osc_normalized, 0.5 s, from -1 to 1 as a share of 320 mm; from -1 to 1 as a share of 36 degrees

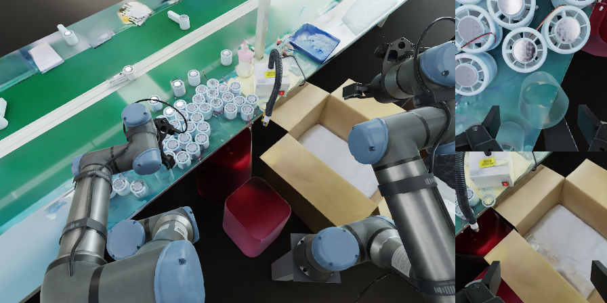R 380 -362 428, 49 2 -87, 0 -100 -2, 87. L 298 273 117, 0 0 -100, -42 -91 0, 77. Camera -130 2 1019, 48 2 -88, 4 -100 0

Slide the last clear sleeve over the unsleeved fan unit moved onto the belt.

[0.000, 0.000, 0.000, 0.000, 0.000, 0.000, -0.99, -0.013, -0.002, -0.022, 0.000, 0.000, 0.000, -0.77]
